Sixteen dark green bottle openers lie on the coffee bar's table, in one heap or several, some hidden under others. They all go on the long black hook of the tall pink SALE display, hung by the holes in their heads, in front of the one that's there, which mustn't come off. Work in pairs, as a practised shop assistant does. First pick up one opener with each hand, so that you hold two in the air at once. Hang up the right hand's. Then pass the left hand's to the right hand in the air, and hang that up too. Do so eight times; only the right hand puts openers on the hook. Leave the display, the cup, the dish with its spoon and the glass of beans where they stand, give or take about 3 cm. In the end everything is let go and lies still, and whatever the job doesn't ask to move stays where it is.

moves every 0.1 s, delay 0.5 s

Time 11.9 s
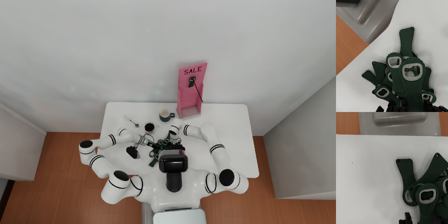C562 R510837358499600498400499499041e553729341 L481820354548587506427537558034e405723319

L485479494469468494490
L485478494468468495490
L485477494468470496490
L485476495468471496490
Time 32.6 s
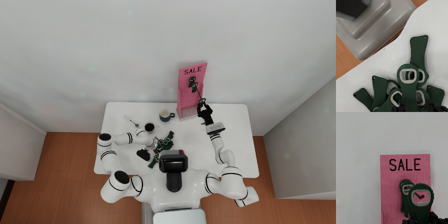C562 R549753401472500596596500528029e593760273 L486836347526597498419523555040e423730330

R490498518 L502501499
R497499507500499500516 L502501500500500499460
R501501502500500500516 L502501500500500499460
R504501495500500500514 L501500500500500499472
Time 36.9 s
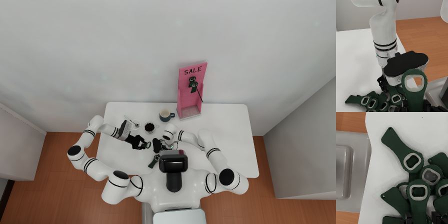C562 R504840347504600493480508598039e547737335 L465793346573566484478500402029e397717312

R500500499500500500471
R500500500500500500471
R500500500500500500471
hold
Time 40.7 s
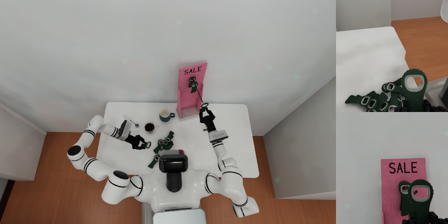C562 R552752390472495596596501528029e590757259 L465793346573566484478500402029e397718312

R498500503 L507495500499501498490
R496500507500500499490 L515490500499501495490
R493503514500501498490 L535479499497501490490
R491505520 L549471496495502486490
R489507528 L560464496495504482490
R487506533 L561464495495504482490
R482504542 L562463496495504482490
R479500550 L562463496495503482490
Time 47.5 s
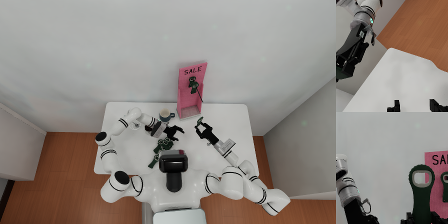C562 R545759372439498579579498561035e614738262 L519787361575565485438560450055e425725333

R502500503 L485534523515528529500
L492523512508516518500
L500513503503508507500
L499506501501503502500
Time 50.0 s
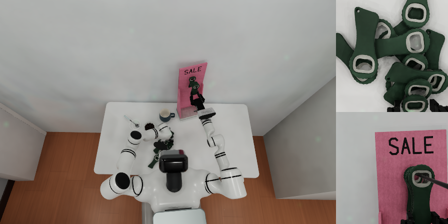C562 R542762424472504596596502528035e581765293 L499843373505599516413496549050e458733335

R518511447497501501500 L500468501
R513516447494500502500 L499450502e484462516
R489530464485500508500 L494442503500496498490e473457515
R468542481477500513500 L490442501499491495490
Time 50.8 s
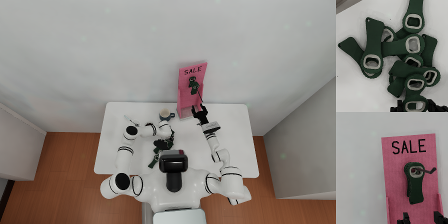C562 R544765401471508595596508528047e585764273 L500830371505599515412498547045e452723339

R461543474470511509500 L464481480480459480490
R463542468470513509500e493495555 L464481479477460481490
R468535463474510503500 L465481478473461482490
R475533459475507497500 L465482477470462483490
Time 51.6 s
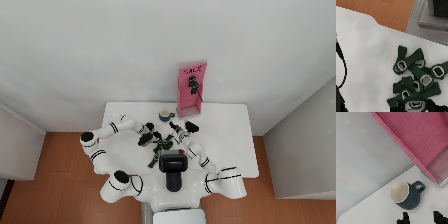C562 R509803385472567569578558475047e570766295 L482803359546589497422539452045e408714325

R492512432479500489500 L489490492485488495490
R498510433480501488500 L495496497494495498490
R499517438483502490500e473473520 L499498499e501505499
R501524446486501491500
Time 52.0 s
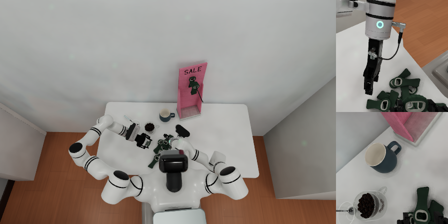C562 R500815365482588544578540452047e562760313 L469796350567573486463517409045e399716314

R503522472492501494500
R501517488497500498500
R501509497
R501503499e498495504
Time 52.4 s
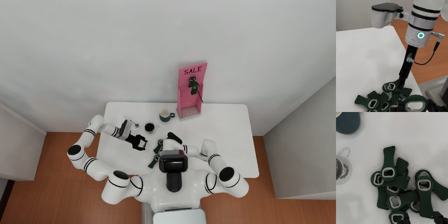C562 R495822337495599515579513441047e551750325 L465792347573567484478501402045e397717312

Re498495504
R501501502
R502501502
R502501501
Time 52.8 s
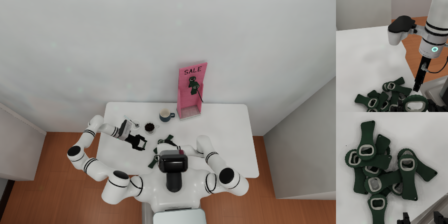C562 R495829326501600505580502440047e546745328 L465792347573567484478500402045e397718311

hold
hold
hold
hold
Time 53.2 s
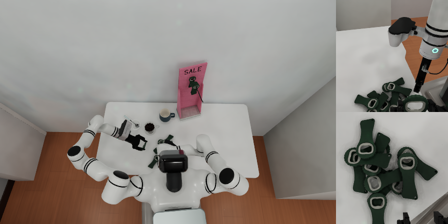C562 R495829325501600504580502439047e546744329 L465792347573567484478500402045e397718311

hold
R504505509499500500491
R508510519498500500491
R515518532498501500494
R516524537497501501500e515491513
R512524526e507492509
R504519514
R498514501
R499511498
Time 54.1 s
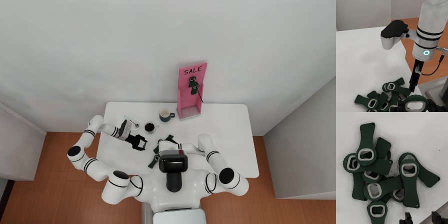C562 R498833330501600502580501440040e549743331 L465792347573567484478500402045e397718311

R498506499
R499502499e495493504
R498501499500500500460e495491506
R498500499500500500461
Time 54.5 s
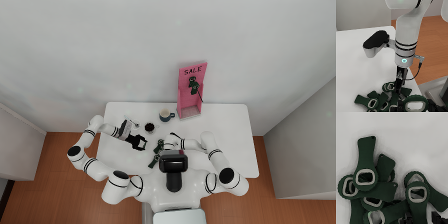C562 R502841339500600501579500439039e552742333 L465792347573567484478500402045e397718311

R500500499500500499471
R500500499500499500471
R500500499500500500471
hold
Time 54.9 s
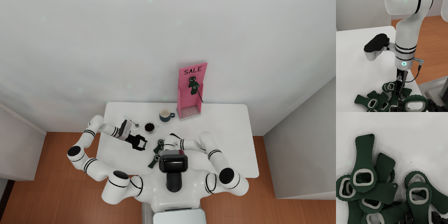C562 R502844339500600501579500439034e551742333 L465792347573567484478500402045e397718311

hold
hold
R500491500
R500482500
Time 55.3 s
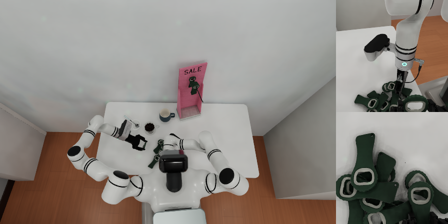C562 R502844339501600501579500439029e550741333 L465792347573567484478500402045e397718311

R499463503
R500449504
R502448512504498508490
R505453519507496514490e549474521
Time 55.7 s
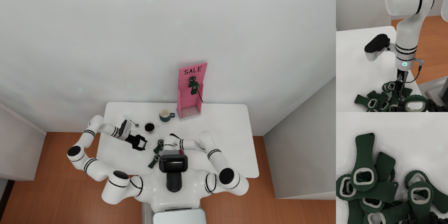C562 R502843338501600500579500439029e551740334 L465792347573567484478500402045e397718311

R513458533514492522490e578478513
R516460542521488528490
R526460544525488526490
R528458544528488522490
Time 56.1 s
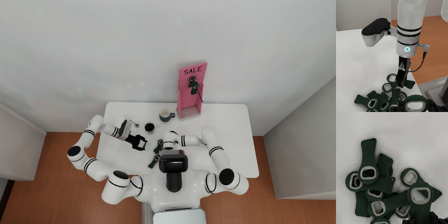C562 R502828338498600500579502439029e556734338 L465792347573567484478500402045e397718311

R531457542531490516490
R534457540532492511490
R536457537534493505490
R538456537536495502490
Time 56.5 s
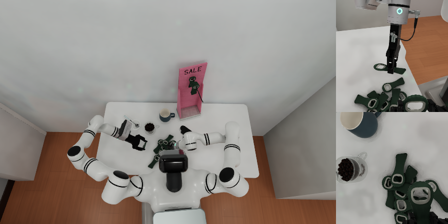C562 R505811349466592520581540457029e585727339 L465792347573567484478500402045e397718311

R540456534536498496490
R543458532536502492490
R542455530538505487490e501530433
R543457528538508484490e488538433
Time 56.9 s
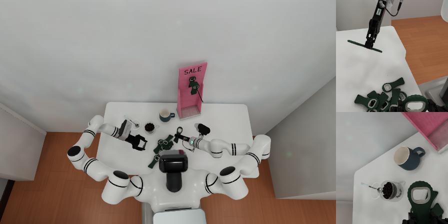C562 R516793366444567549574567495029e614725318 L465792347573567484478500402045e397718311

R543457526535512483490
R543458523535514480490
R531467516526511484490e463536459
R521482509516509489490
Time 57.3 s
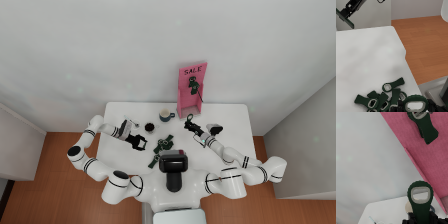C562 R533773380447538576580551530029e622730293 L465792347573567484478500402045e397718311

R509491504507505496490
R504497502
hold
hold
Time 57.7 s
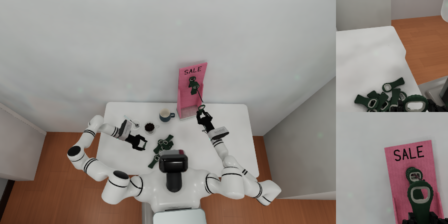C562 R549755389466507594594510533029e614744272 L465792347573567484478500402045e397718311

hold
hold
hold
hold
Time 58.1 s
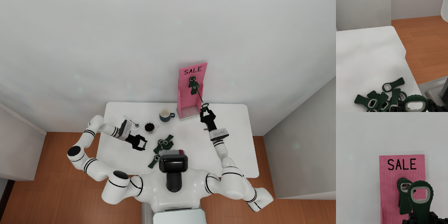C562 R553752391473501596596501527029e606750266 L465792347573567484478500402045e397718311

hold
R498500504500500499490 L507495500499501498490
R497500508500501498490 L514489500499501496490
R494503515499502498490 L531475501499501493490
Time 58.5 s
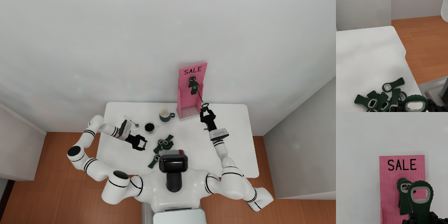C562 R553752391472500596596500528029e606750267 L465792347573567484478500402045e397718312

R493505520498503498490 L544464500498502490490
R490506528 L552457500499503488490
R488507533 L554457499498503488490
R485505543e484511541 L556456499498503488490
R482502550e479509546 L556455500498503488490
R481500546 L556455499498503488490
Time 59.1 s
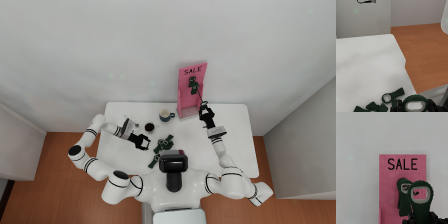C562 R552753395475502597597497525029e608751274 L473786346577561481477499403045e398718313

R482500539 L556456498499503487490
R489499523 L556456498499503487490
R494499509 L555455498498503488490
R498500502500499501516 L546462498498502490490
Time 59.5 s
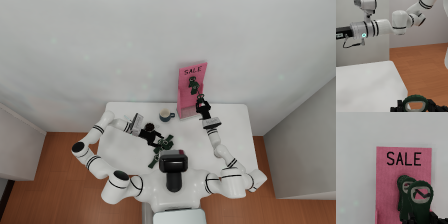C562 R548755410476503597597496524029e605753290 L494768345585546476474498403045e402719318

R501501501500500501516 L537470497499502492490e519509513
R505502491500500500514 L521484498499501495490
R508504482 L510494498
R514505462 L502500500
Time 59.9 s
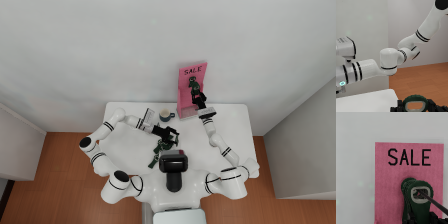C562 R543755423475502597597496525029e600754302 L516751344591530472471499404045e409721324

R520505447
R518506441498497499508
R511506441496492499508e515486433
R497505442494483497505e524472447
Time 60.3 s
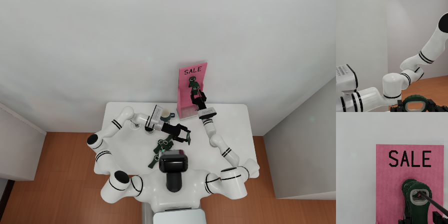C562 R544755421475502597597497525043e601754299 L528741343593521470469500405045e415723328

R488504443493476496500
R484501441493471494500
R483501438493470495500
R485498434494469496500
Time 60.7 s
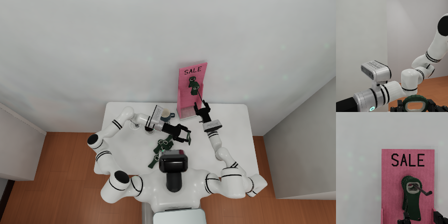C562 R547755401470502595595497530048e606753280 L528741343593521470470500405045e415724328

R490496432494469496500e517468495
R496493434495471497500e518467502
R500492435495472498500
R503494453496480499500
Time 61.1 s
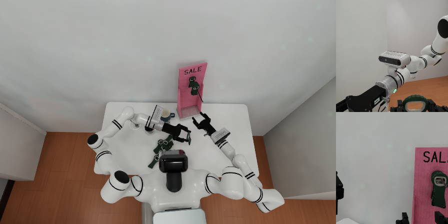C562 R541754378440512579579496561051e614740264 L528741343593521470470500405045e415724328

R502495469498486499500
R502497488499494500500
R502499497
hold
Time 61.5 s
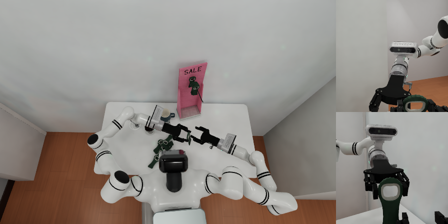C562 R536751351413519545546498589051e620729262 L529741343593521470469500405045e415724328

hold
hold
R496500503500501500492
R491501504501501500492
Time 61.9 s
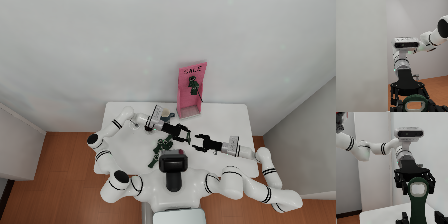C562 R536750340407521530530500595051e623724264 L529741343593521470470500405045e415724328

R483503505501501499494
R478504507
R484502505
R491500503
R496500501
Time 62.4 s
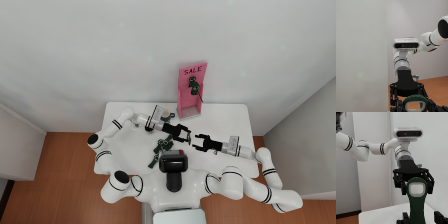C562 R535750341407521531531500595046e623725264 L529741343593521470470500405045e415724328

R498500500
R499500500500500500460
R499501500500500500460
R500501500500500500469
